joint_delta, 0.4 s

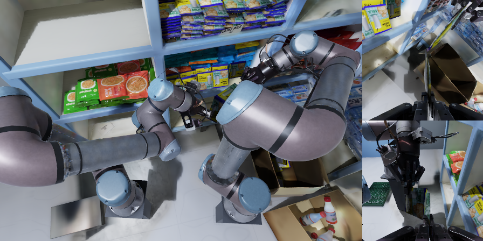R joints 57 -86 98 -58 -61 29, 414 -211 612, -25 73 -64, 96 29 -4, 3. L joints 33 -104 139 -164 -101 -210, 316 -95 552, 16 -62 -77, -56 -70 44, 7. Camera -155 -2 1346, 48 3 -87, 5 -100 0

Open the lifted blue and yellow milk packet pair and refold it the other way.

R479487501518485483497 L536517500490474790493
